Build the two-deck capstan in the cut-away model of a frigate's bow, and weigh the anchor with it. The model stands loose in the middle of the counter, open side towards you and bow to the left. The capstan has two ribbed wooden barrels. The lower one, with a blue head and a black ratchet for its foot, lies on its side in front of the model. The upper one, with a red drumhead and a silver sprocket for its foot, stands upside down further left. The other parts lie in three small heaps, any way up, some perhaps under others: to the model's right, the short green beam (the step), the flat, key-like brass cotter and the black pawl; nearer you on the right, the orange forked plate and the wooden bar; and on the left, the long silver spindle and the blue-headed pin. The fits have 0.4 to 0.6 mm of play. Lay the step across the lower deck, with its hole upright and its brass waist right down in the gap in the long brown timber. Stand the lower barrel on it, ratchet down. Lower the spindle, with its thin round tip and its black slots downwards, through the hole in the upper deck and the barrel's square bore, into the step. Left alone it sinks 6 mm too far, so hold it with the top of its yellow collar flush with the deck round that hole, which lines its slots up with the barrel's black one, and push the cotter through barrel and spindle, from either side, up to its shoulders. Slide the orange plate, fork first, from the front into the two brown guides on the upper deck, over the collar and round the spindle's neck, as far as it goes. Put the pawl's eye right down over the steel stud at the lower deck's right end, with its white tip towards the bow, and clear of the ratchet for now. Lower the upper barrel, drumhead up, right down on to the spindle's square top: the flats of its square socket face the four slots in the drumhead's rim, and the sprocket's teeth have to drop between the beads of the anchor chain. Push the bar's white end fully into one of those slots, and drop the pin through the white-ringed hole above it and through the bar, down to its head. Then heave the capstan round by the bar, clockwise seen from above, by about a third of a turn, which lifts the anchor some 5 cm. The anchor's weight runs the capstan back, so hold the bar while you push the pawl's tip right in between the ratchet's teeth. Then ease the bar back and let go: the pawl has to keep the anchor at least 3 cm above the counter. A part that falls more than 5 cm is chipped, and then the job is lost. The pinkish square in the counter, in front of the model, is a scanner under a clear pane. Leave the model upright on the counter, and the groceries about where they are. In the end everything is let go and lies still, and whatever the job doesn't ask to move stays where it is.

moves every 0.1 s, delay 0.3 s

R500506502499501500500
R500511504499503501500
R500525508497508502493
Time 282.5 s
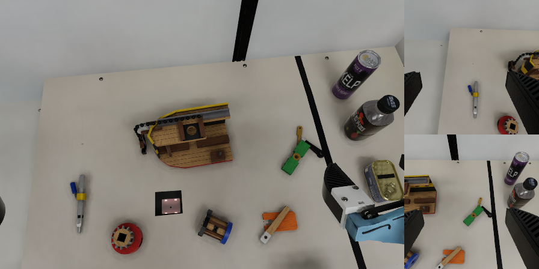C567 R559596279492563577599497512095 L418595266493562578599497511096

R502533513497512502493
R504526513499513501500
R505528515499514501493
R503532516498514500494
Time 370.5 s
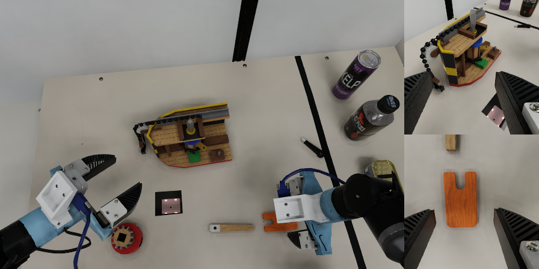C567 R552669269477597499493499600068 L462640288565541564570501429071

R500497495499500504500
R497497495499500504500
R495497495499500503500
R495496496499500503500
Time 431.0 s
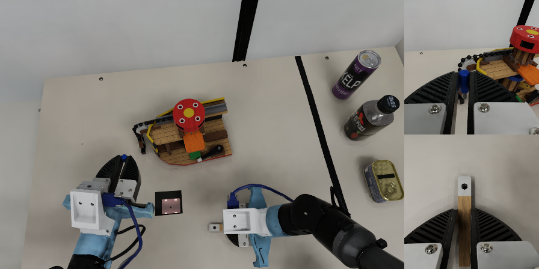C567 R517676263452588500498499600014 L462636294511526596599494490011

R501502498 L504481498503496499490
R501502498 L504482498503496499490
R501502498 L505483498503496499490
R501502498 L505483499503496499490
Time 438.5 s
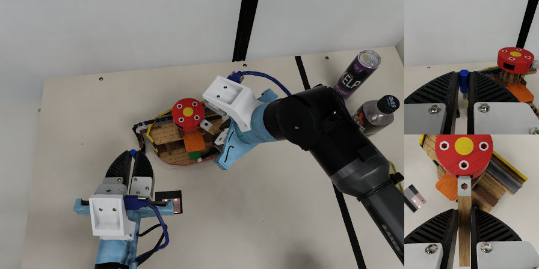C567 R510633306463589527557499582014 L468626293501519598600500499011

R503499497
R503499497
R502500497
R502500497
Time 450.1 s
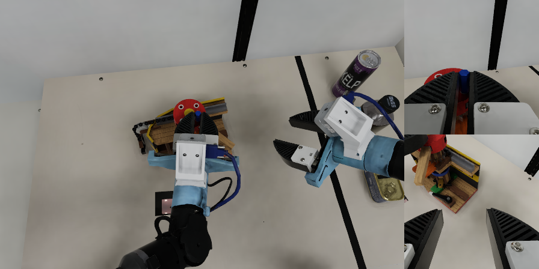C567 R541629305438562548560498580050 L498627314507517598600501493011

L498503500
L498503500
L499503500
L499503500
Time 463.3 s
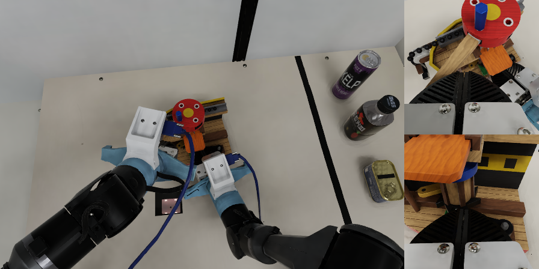C567 R500668309466543584592499538000 L482635300515579560597500476000

L514503496500504500500
R504497489 L516502496500504500500
R508494478 L519502496500504501500
R515489473500497502514 L518498493500504501500
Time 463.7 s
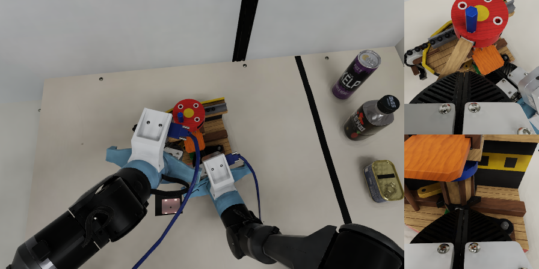C567 R500668309466543583592499538000 L485635300516578560597500474000

R519482474501493504511 L516494490500504501500
R522473480501487508529 L504487482500503500514
R522469483501481510521 L494481476501502500507
R520468481500478507533 L481486472505502499523
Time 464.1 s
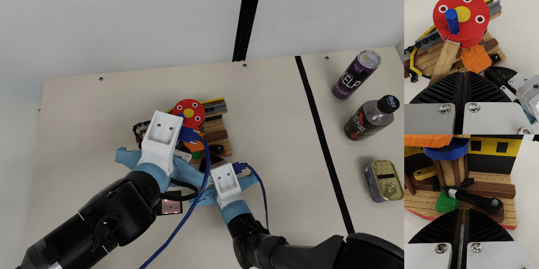C567 R505669303468547582593498537007 L489634298519578560595500470000

R517469476500476502522 L471495470508502498518
R513473474501479496531 L468504473509502498535
R511479476502482492520 L474505477509503497524
R509484480503486491511 L481503482508503497513
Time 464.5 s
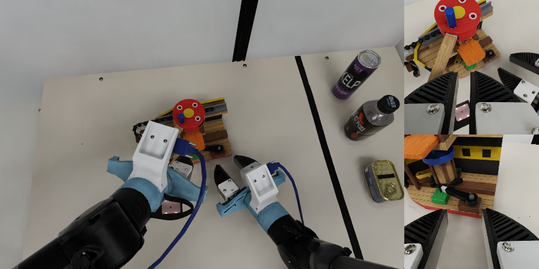C567 R516661299452545575586507550045 L487629291521576562595500468018

R505488487503491494500 L490501488506502497500
R499490493503494497500 L492500491505502498523
R497490498504496499500 L493500491504502498523
R496489500504497500500 L492501491504502498513
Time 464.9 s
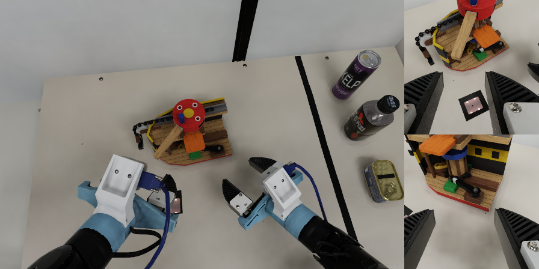C567 R521657292444550566577503563069 L477631284524569568594501466047

R496489501504497501500 L494501491504502499500
R495489501504497501500 L495501493503502499500
R496490501504498501500 L496501493503502499500
R496492501503498501500 L496501493502501499500
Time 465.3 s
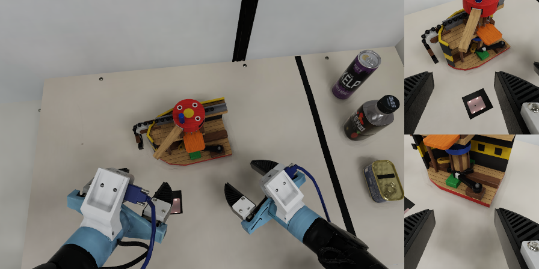C567 R522656290443551565576501565069 L473631281526565571594500465069

R496494501 L495501493502501499500
R497497500 L497501495
R498499500 L499501497
L501501498
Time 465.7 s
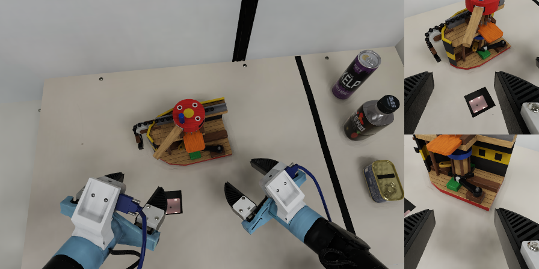C567 R522655291442549565575500566069 L471631279528563573594500465069

L502500498
L502500498
hold
hold
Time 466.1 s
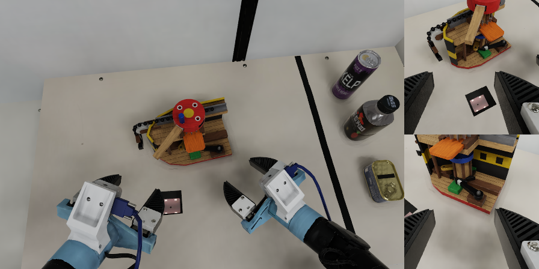C567 R521654291442548565574500567069 L470631279528562573593500465069

hold
hold
hold
hold
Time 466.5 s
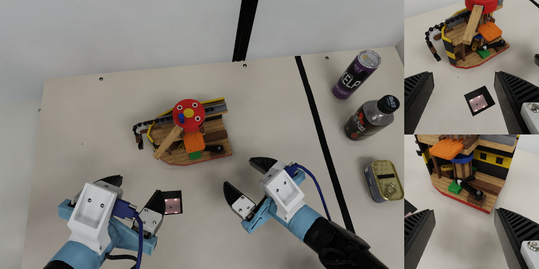C567 R521654291442548565574500567069 L471631278529562573593500464069

hold
hold
hold
hold
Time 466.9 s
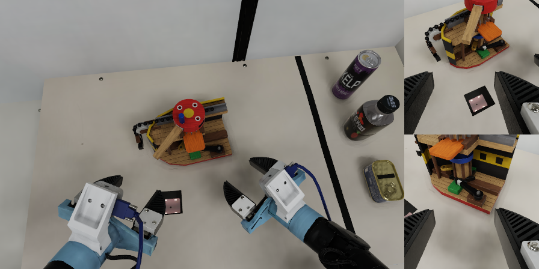C567 R521654291442548565575500567069 L471631278529562573593500464069

hold
hold
hold
hold
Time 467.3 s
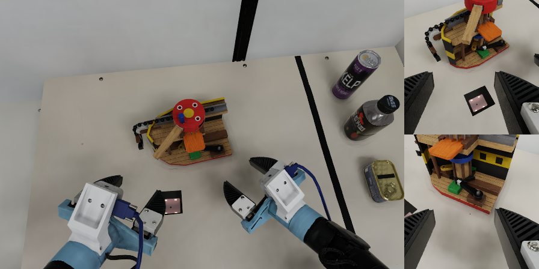C567 R521654291442548565575500567069 L471631278529562573593500464069

done
